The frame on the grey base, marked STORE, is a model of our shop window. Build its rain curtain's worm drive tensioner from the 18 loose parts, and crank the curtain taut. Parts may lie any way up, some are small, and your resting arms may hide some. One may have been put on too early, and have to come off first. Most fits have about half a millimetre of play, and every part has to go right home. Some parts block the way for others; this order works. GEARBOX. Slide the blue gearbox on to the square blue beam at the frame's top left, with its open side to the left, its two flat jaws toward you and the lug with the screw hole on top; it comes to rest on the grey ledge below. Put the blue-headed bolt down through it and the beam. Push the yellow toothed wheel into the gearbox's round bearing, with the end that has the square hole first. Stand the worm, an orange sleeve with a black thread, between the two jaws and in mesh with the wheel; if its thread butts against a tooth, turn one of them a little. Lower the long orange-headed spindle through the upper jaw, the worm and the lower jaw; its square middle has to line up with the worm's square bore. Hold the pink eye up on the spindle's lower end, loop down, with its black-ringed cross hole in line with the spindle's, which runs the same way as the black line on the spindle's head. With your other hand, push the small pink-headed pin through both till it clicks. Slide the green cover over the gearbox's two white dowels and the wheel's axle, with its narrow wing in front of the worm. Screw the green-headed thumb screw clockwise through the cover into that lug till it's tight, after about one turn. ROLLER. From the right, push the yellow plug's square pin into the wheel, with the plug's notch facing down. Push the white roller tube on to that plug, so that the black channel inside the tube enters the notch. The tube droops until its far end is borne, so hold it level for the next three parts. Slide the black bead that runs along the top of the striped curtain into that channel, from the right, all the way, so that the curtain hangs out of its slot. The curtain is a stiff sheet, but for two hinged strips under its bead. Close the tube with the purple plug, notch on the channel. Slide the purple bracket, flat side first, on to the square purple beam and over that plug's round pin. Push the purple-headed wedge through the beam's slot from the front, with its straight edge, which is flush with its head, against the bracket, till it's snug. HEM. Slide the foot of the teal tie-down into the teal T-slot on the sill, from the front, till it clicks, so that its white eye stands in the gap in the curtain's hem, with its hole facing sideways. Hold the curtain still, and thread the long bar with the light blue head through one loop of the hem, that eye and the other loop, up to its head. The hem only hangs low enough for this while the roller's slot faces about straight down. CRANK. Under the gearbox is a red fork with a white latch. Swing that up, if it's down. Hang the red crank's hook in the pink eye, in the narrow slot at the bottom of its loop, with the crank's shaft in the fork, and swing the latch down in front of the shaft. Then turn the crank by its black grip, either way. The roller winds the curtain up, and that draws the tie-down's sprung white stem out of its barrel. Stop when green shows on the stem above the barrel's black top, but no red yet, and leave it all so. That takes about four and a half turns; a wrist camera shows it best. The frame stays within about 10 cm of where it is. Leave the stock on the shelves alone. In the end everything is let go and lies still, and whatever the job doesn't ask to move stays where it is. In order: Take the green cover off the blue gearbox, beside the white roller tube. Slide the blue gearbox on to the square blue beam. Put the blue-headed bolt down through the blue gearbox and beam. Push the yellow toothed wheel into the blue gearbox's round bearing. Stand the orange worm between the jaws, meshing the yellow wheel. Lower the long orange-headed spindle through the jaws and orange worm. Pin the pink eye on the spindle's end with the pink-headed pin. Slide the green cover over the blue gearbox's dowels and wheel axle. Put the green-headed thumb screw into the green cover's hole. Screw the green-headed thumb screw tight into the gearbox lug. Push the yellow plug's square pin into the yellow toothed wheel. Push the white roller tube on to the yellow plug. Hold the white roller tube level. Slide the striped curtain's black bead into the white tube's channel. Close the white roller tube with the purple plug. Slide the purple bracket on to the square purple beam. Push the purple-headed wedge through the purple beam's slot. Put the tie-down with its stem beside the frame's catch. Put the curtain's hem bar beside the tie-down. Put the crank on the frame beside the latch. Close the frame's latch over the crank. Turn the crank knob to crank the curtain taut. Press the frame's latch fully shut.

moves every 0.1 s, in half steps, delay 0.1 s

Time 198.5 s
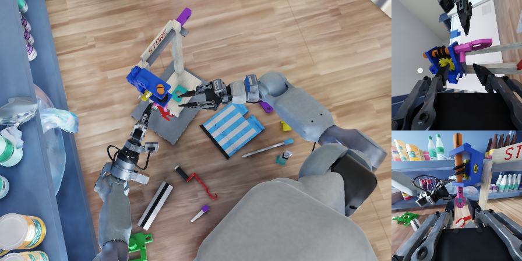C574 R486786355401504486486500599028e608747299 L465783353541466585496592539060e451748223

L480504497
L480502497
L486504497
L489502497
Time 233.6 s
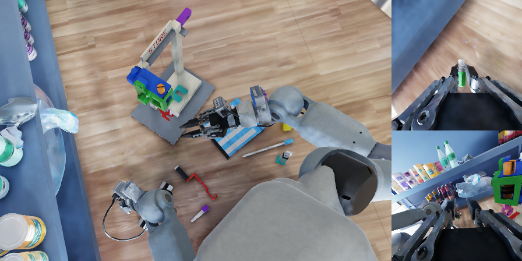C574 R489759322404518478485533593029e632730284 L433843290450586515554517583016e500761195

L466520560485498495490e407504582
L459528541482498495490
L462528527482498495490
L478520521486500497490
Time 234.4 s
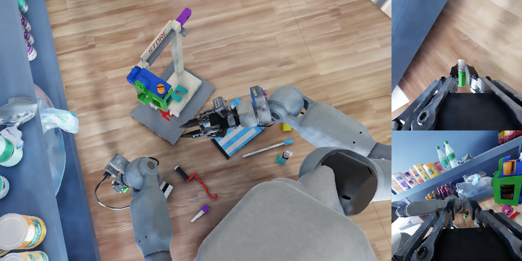C574 R489759322404518478485533593029e632730284 L426852299455589502553525581016e480760213

L496512504
L497514500
L497514503e462492506
L496512504e453490506
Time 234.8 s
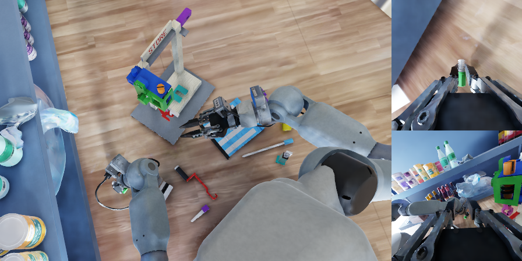C574 R489759322404518478485533593029e632730284 L427856300456590502553524582016e476760213

L487502501
L494500503
Le489496505
hold
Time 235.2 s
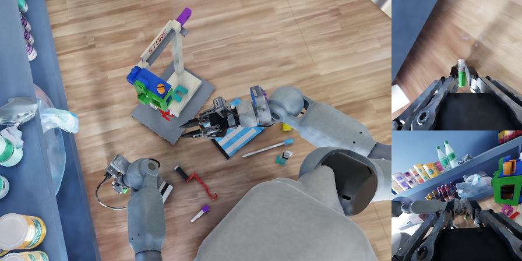C574 R489759322404518478485533593029e632730284 L426856300455589502553525581016e471759213

hold
L497500500500500500516
L499500501500500500516
L499500501500500500514
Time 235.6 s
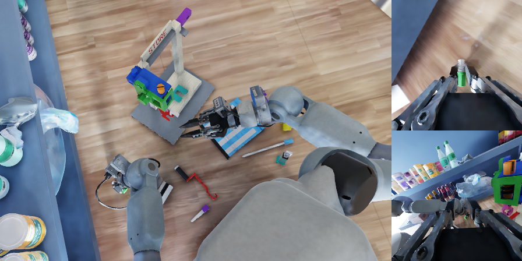C574 R489759322404518478485533593029e632730284 L425856300455589502553525581027e470758213

hold
hold
hold
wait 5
L510480499500500500522
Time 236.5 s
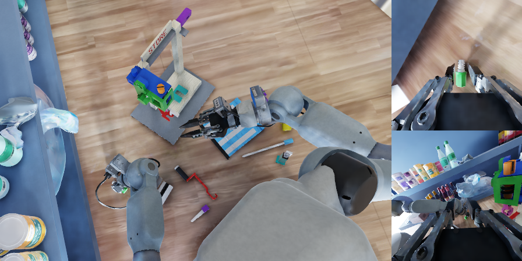C574 R489759322404518478485533593029e632730284 L425856300455589502553525581031e471759213

L520460498500500500522
L530450500500500500515
L530450500e486498485
L528462495514500503500e470498451
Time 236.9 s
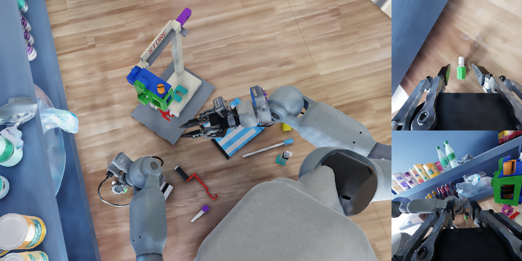C574 R489759322404518478485533593029e632730284 L430848299455589501552526581052e471759208

L520468495528506509500
L535486476531508509500
L545494466532506508500
L546500462529506508500
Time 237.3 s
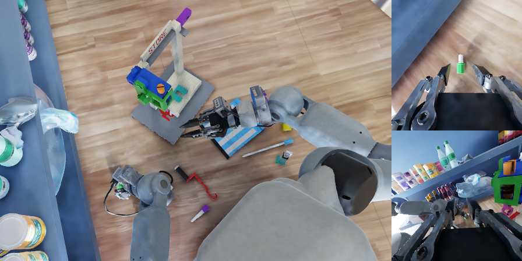C574 R489759322404518478485533593029e632730284 L434843296448583521553512584052e468758194

L539504463525504506500
L533506471520504503500
L525506477517504503500
L519506479515504505500
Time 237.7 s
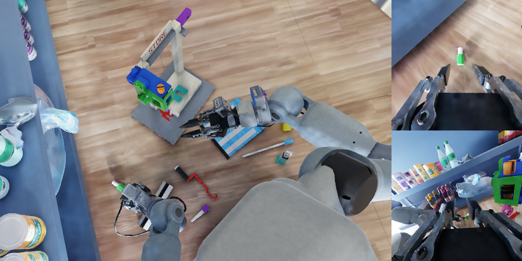C574 R489759322404518478485533593029e632730284 L439844291446576536555500583052e469757180

L518508481513502505500
L515508483511502503500
L512508486510502502500
L505514487514502503500
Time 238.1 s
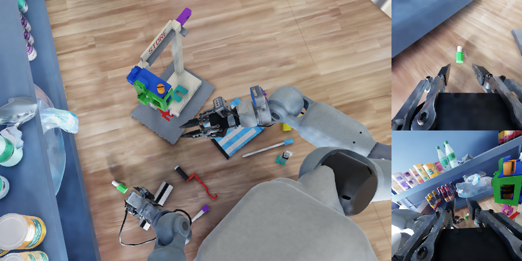C574 R489759322404518478485533593029e632730284 L441844289444571543556494582052e470755174

L503516492520504506500
L502520487517504506500
L505516487506502503500
L504508493
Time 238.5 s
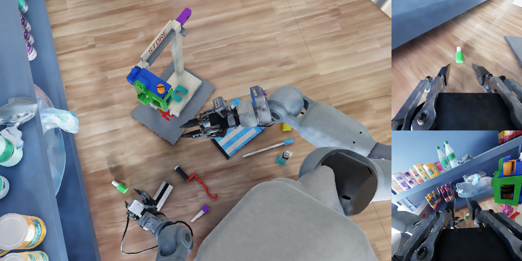C574 R489759322404518478485533593029e632730284 L441846288443563552559487580052e471754171

hold
hold
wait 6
L486516511501498499489
L474528522500498497489
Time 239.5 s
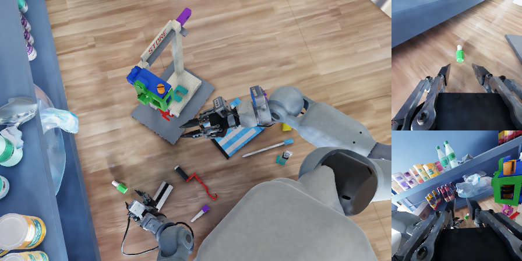C574 R489759322404518478485533593029e632730284 L442848288443564552558487580049e471755172

L465526524499498499491
L465518522
L475516518
L478514515
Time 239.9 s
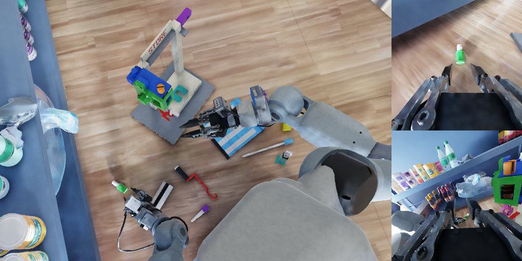C574 R489759322404518478485533593029e632730284 L437853292444565551558487580041e471756176

L484506509
L486504508
L484506509
L483506511
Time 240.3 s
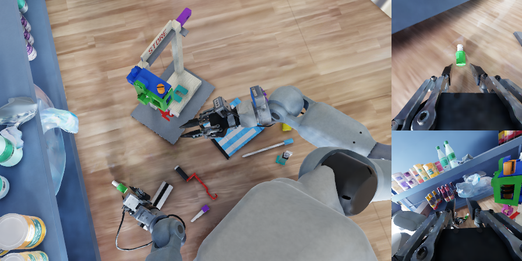C574 R489759322404518478485533593029e632730284 L436855294444565551558487580041e471757179

L483506511
L484506512
L487504509
L489500505
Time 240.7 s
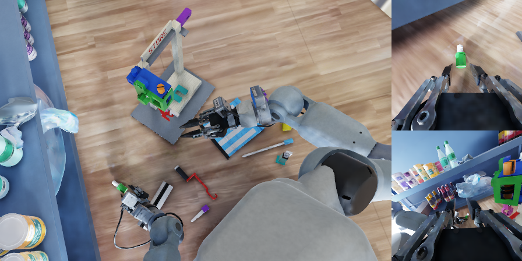C574 R489759322404518478485533593029e632730284 L434857295443565551558487580041e470757181

L491498503
L493496504
L493496504
L494496503
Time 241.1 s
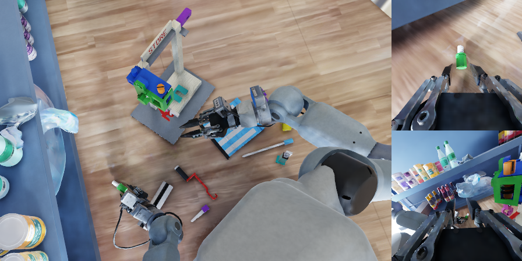C574 R489759322404518478485533593029e632730284 L433856295443565551558487581041e470757181

hold
hold
L500500500501500501460
L500500500501500501460
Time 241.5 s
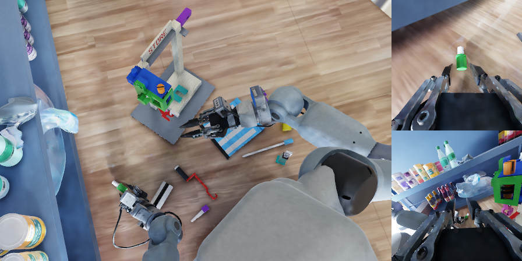C574 R489759322404518478485533593029e632730284 L433856296443564551558486581029e470757181

L501502499500500500472
L501502499499500499479
L501502499499500499479
L501502499500500500479
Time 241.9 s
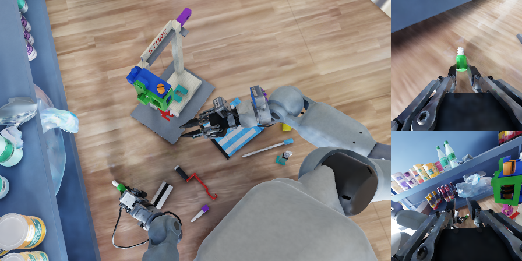C574 R489759322404518478485533593029e632730284 L432856296443564551558487581023e470757181

hold
hold
hold
hold
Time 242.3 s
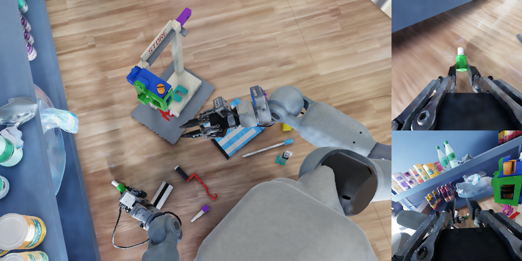C574 R489759322404518478485533593029e632730284 L432856296443564551558487581023e470757181

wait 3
L501486499
L501470499
L500458503
L497454508
L496468507
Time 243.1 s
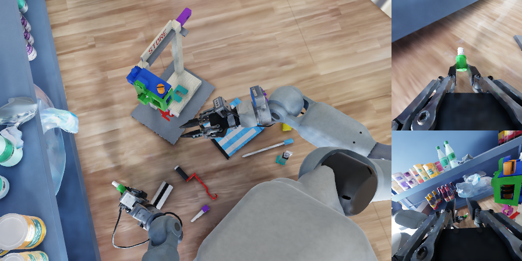C574 R489759322404518478485533593029e632730284 L434851295443565551558487581023e469756179

L493482504
L493492501
L493494501
L493494501
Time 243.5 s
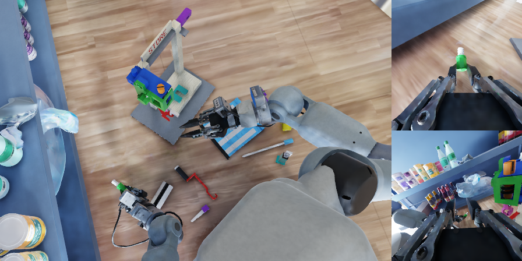C574 R489759322404518478485533593029e632730284 L433849295443564551558487580023e469756178

L493494501
L493496501
L496498501
hold
L497494508e500500503
L495478530506506503490e498502507
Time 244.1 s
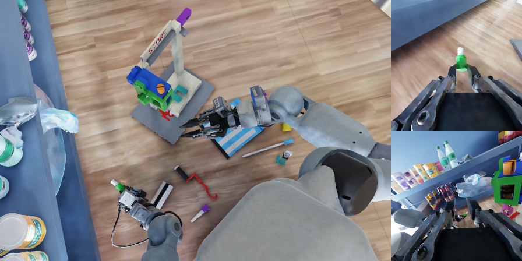C574 R489759322404518478485533593029e632730284 L433849295443564551558487581023e468756178

L492456562511514506490e497502511
L490432592517520509490e495504518
L489410611521524513490e494504522
L493392627524530516490e492504527
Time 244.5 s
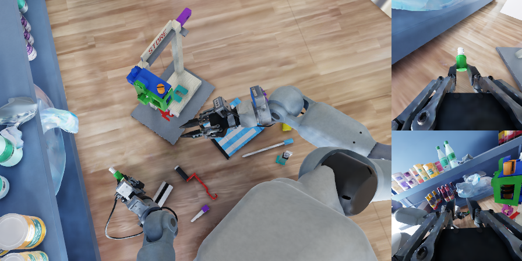C574 R489759322404518478485533593029e632730284 L431837311447555565569484571023e468756181

L497376634525536518490e491504531
L500362634525538521490e490504534
L506352629522540523490e489502538
L513348622519542526490e487502539
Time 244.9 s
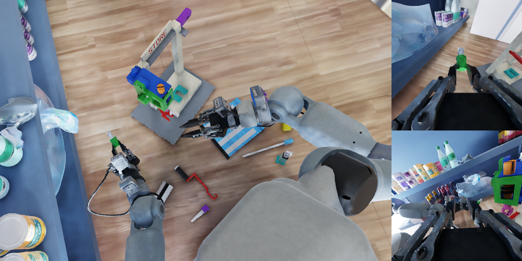C574 R489759322404518478485533593029e632730284 L433812337462536585588486545023e466757187

L515346609517542530490e487502542
L518354595513542532490e486500543
L519366578509540530490e486498543
L514374564505536531490e486498546
